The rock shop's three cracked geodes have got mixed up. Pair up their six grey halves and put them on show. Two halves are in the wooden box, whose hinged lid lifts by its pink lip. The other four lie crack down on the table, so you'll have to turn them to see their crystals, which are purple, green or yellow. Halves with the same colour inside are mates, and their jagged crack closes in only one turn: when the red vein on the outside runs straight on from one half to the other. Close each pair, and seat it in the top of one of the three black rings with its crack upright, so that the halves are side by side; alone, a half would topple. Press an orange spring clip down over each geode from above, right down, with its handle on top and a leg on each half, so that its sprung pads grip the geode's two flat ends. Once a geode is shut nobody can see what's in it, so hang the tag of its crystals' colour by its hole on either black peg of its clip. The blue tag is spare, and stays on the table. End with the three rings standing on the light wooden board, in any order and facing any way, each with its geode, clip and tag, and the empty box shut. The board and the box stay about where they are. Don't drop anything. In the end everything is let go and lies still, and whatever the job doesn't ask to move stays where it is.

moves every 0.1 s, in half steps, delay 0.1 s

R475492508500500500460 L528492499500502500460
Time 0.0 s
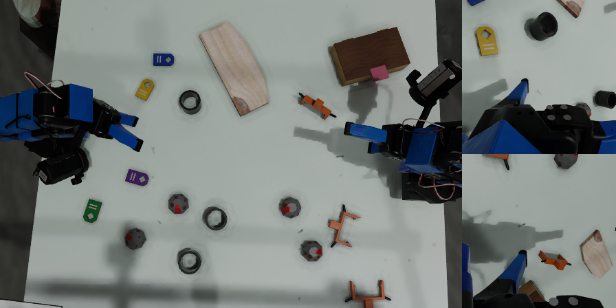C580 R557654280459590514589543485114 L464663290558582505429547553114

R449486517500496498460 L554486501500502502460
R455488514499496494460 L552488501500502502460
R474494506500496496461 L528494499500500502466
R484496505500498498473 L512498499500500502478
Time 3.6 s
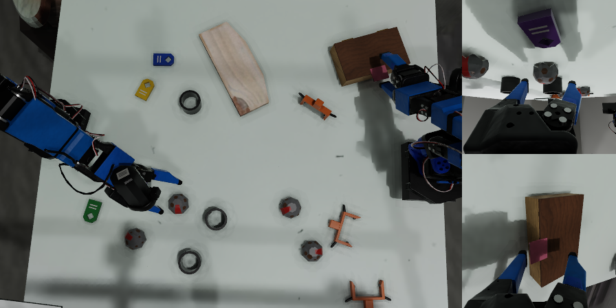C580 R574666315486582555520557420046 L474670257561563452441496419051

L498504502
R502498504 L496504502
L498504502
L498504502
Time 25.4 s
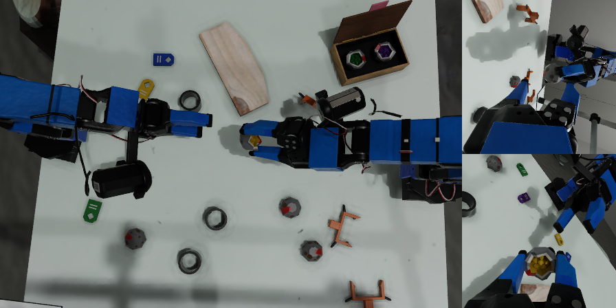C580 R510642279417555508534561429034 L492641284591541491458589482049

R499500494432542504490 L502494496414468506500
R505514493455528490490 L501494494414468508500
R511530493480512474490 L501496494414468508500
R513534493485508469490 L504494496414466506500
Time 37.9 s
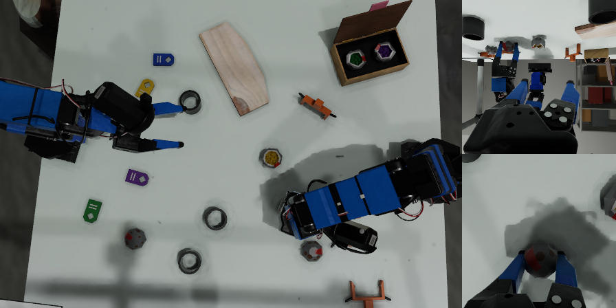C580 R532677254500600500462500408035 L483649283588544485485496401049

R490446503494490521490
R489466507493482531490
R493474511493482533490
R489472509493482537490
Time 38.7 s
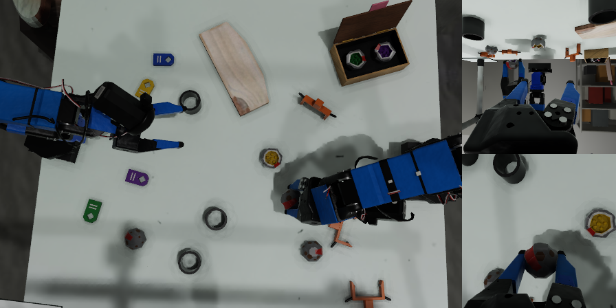C580 R530664257465593491486485402035 L483649283588544485485496401049

R491470511503482538490
R489470511505484538490
R491470509505486538490
R491470509507488537490
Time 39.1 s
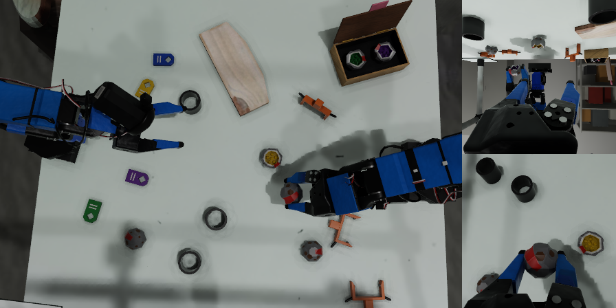C580 R528659260444582488502487401035 L483649283588544485485496401049

R491470509509488537490
R489470511512488539490
R491470511514490539490
R491470511513490537490
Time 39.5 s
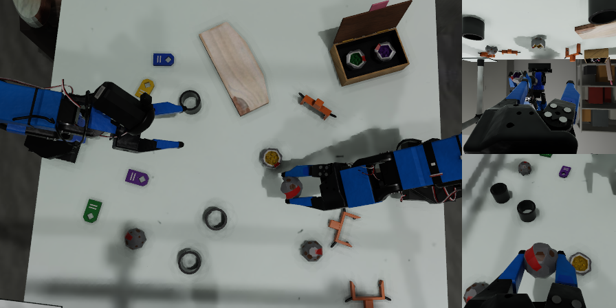C580 R527654262426565487514496401035 L483649283588544485485496401049

R491470509515492537490
R493468509515492537490
R493472511517494535490
R493476511517496535490
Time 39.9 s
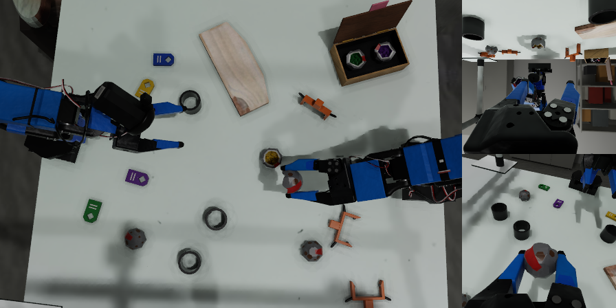C580 R525649264412546488519512403035 L483649283588544485485496401049

R495476511519496532490
R497480510519498530490
R495476511519500532490
R495478511521500530490
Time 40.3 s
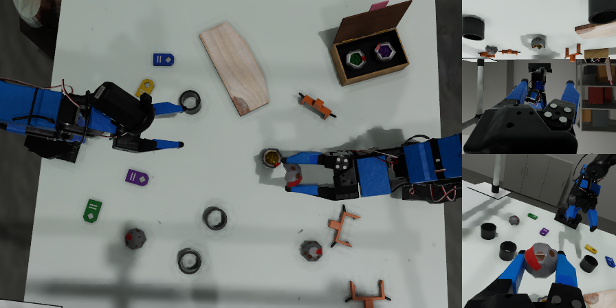C580 R524643267403522491516529406035 L483649283588544485485496401049

R493474511521502532490
R491474509519504532490
R491476511521504532490
R493476511523506532490
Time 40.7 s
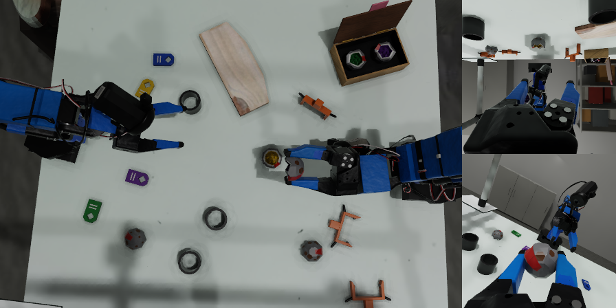C580 R524638269400502495506546411035 L483649283588544485485496401049

R495484507512504519490
R494492503503502508490
R496492500
R496492500
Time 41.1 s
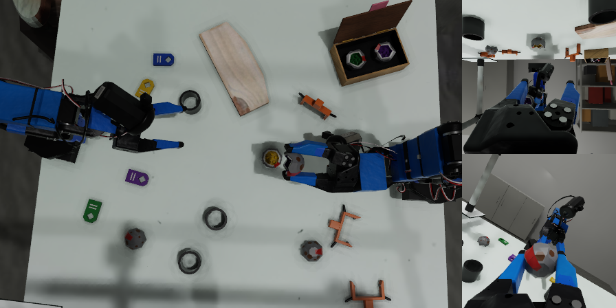C580 R524636270400492497499552415035 L483649283588544485485496401049

R496492500
R496492500
R496496500
hold
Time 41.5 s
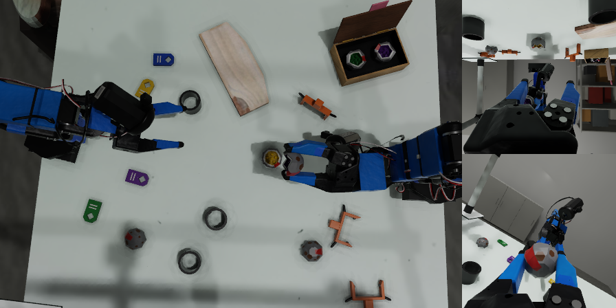C580 R523636270400491497498552415035 L483649283588544485485496401049

hold
hold
hold
R491478507501504512490
R481458516500508522490
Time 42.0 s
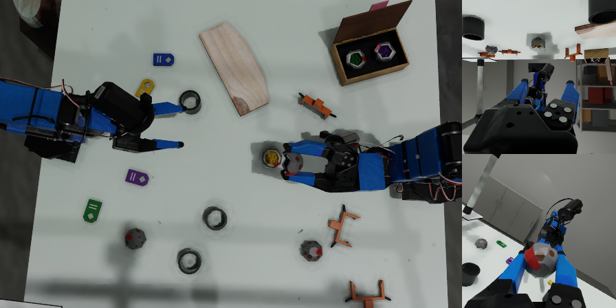C580 R523635270401489497496553415035 L483649283588544485485496401049

R478448520500508526490
R478446520500508526490
R478450520500508526490
R476452520500508526490
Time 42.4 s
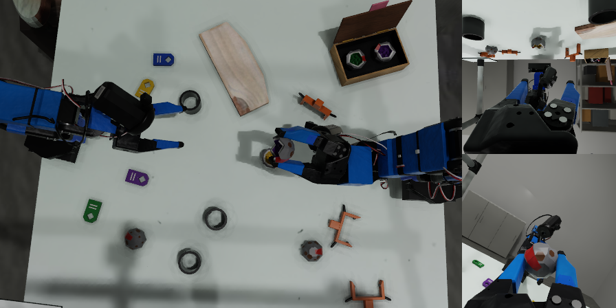C580 R518625274404471503482551416035 L483649283588544485485496401049

R485474511501504514490
R496496502
R498504500
R498504500
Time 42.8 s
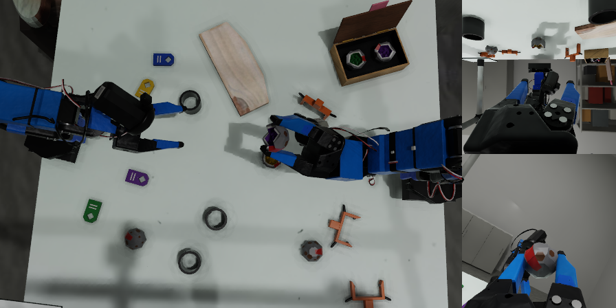C580 R516620276408461506474549417035 L483649283588544485485496401049

hold
hold
hold
hold
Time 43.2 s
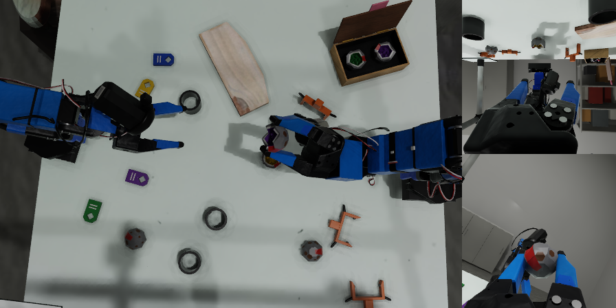C580 R516620276408462506475549417035 L483649283588544485485496401049

hold
R503512490491492487490
R508524481480486476490
R512526481478486474490
R510528481479488472490
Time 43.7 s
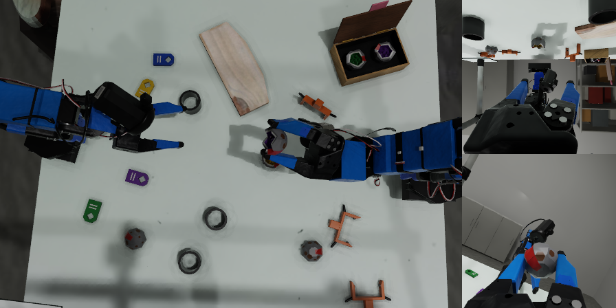C580 R516624275404474504484546413035 L483649283588544485485496401049

R511526483477488472490
R511526483477490472490
R511526483479492472490
R513528483479492472490
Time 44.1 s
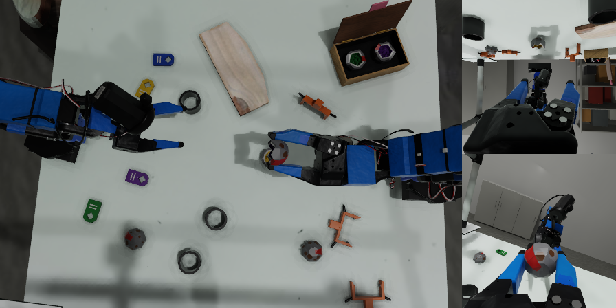C580 R517630272400497500499534406035 L483649283588544485485496401049

R511522483480494474490
R507518483480494474490
R509522483480496474490
R509524483479498472490
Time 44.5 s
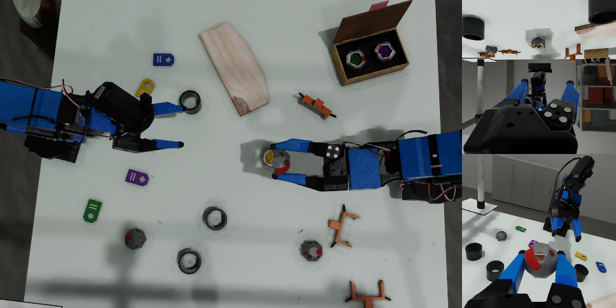C580 R519638270402521496508519402035 L483649283588544485485496401049

R509524483479498470490
R509524483481500472490
R507526483483500471490
R507524483483502469490
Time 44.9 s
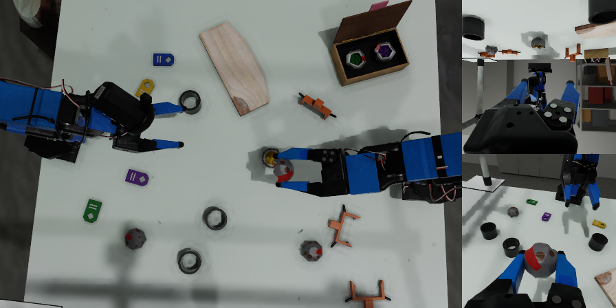C580 R522645267410544493510504401035 L483649283588544485485496401049

R508526481483502469490
R508528481485504467490
R509528483487504467490
R509528483487506467490
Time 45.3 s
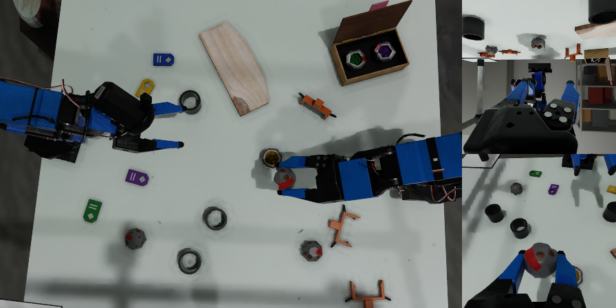C580 R524650265423563490505491401035 L483649283588544485485496401049

R511530483489508465490
R509530483491508467490
R509530483491510467490
R511532483493510465490
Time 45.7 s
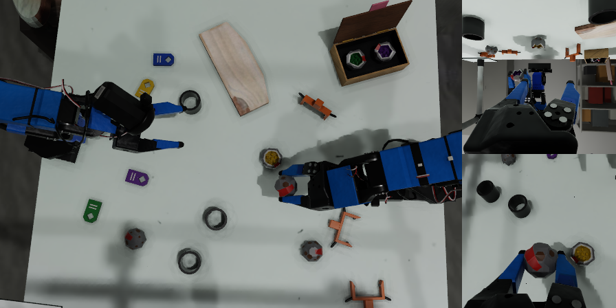C580 R526657262441580490495484401035 L483649283588544485485496401049

R510530481495510466490
R511530483497512466490
R511530485499514466490
R511530483499514466490
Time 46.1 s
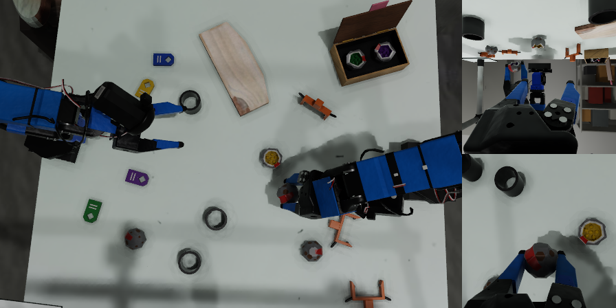C580 R528663259463592491482484403035 L483649283588544485485496401049

R513530483501514466490
R513532483503512466490
R511532483505514465490
R511528485507514469490
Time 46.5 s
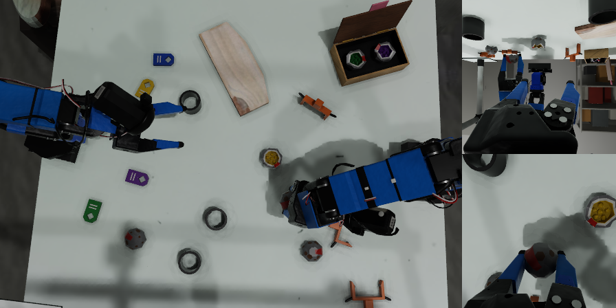C580 R531669256487599496468492406035 L483649283588544485485496401049

R507518489504508482490
R503516492503504492490
R501518492501504494490
R501516494
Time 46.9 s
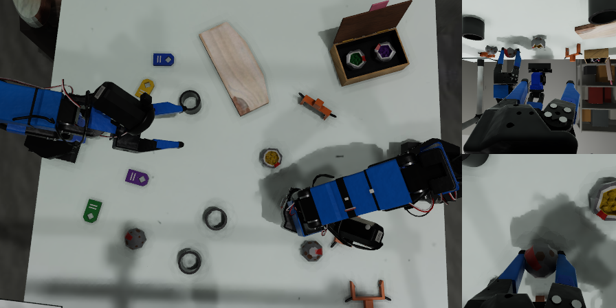C580 R531673255499600499462499407035 L483649283588544485485496401049

R502514496
R502514496
R502514496
R502514496
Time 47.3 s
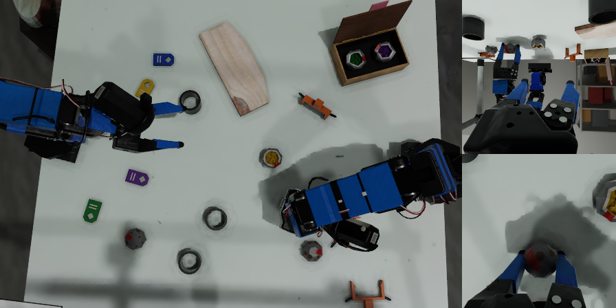C580 R532676255501600500462500408035 L483649283588544485485496401049

R502508496
R502504496
R502502496
R502502496
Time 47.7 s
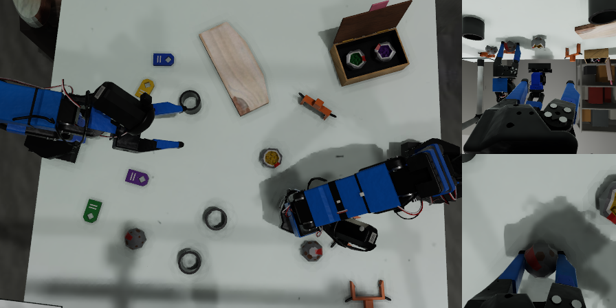C580 R531678255500600500462500408035 L483649283588544485485496401049

R504502496
R504502496
hold
hold
hold
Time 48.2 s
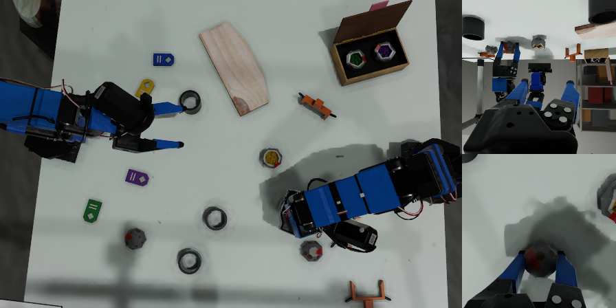C580 R531678254500600500461500408035 L483649283588544485485496401049

R502500500500500498514
R500500500500500500514
R502500500500500500512
hold
hold
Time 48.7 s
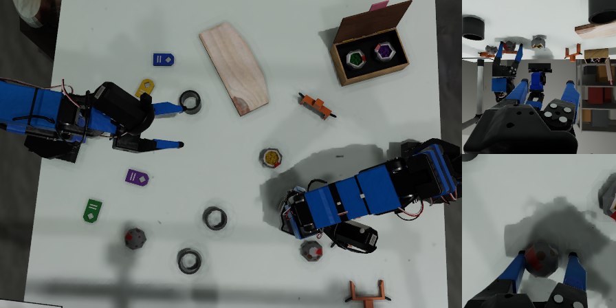C580 R532678254500600500462500408047 L483649283588544485485496401049

hold
hold
R500500498500500498500
R500500496502498498500
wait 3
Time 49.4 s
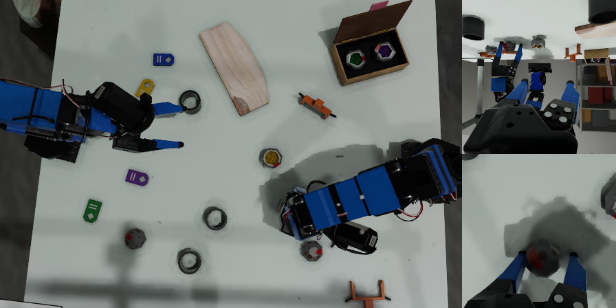C580 R532678254500600500462500408047 L483649283588544485485496401049

hold
R500468500
R498436500498500502500
R490452497497500508500
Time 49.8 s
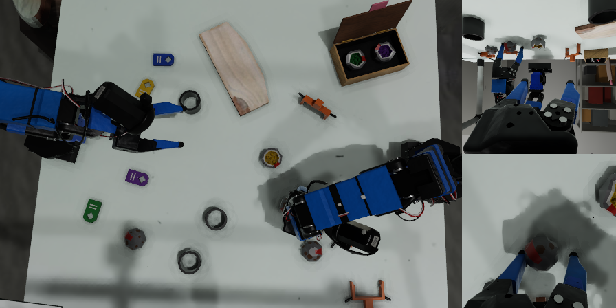C580 R533674254504600501462502408047 L483649283588544485485496401049

R494482499
R509492491498492504500
R521492484497484508500
R530492477495478511500
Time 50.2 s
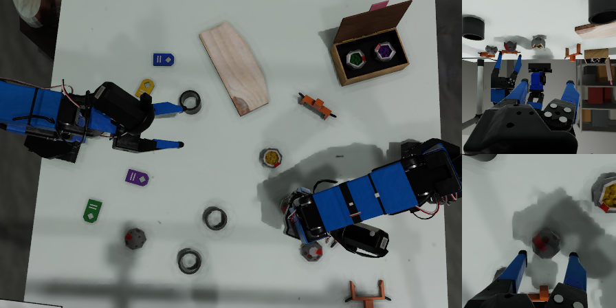C580 R533670252499600499465499406047 L483649283588544485485496401049

R532490477495480511500
R528490479495480511500
R517494488497486506500
R513494491499490506500
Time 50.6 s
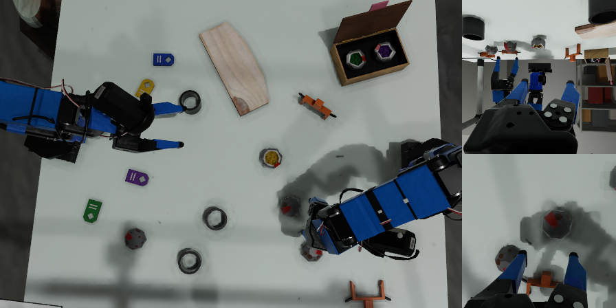C580 R539668248493600496476494403047 L483649283588544485485496401049

R513494491497490506500
R513496491497488506500
R511496491498490504500
R511494491498490504500
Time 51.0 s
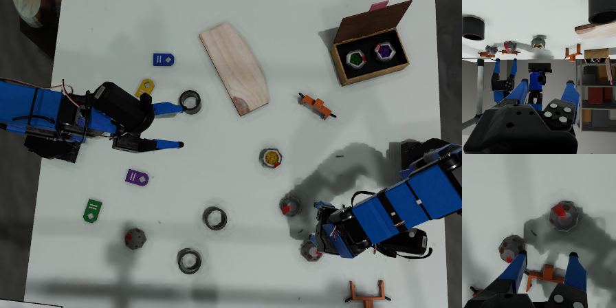C580 R541668246490599494483492402047 L483649283588544485485496401049

R513496493498490504500
R511496493498490504500
R506496495498494504500
hold
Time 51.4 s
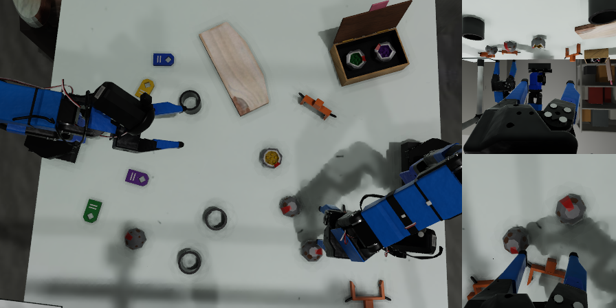C580 R543667245489599492489491401047 L483649283588544485485496401049

hold
hold
R494504476505492491500
R490508453512486481500
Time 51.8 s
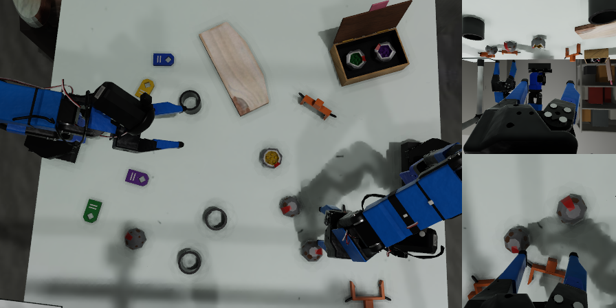C580 R543667244489599492490491401047 L483649283588544485485496401049

R486508451513486483500
R486508457511488487500
R494518476505494493500
R499528494
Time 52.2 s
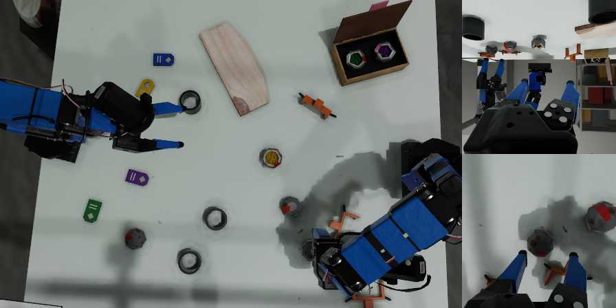C580 R541668235500600500500500400047 L483649283588544485485496401049

R502530502
R504528504
R502524504
R502516504
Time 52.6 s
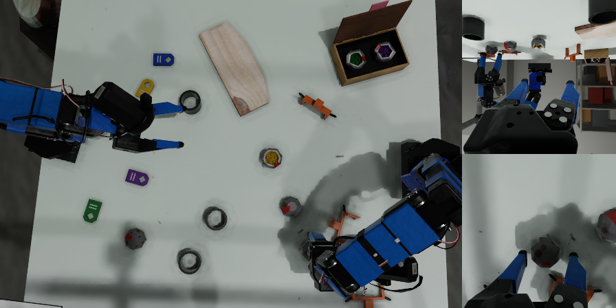C580 R540673234499600499501499400047 L483649283588544485485496401049

R502514504
R500516502
R500518500
R498518500
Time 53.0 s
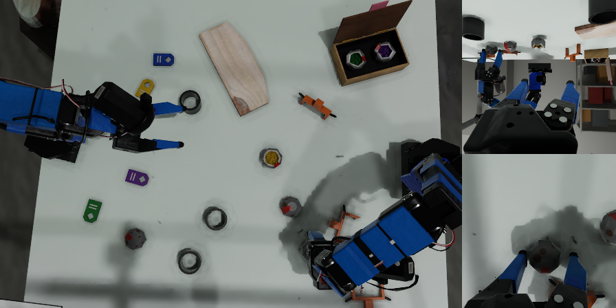C580 R541676234500600500501500400047 L483649283588544485485496401049

R498510500500502500500
R498504498
hold
hold
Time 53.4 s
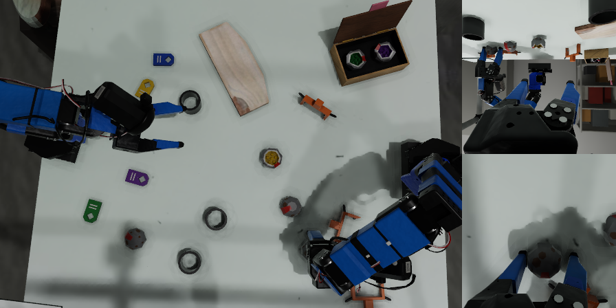C580 R541678234501600500501500400047 L483649283588544485485496401049

hold
R497500506500504500460
R495498512500506500460
R497498510500506500465
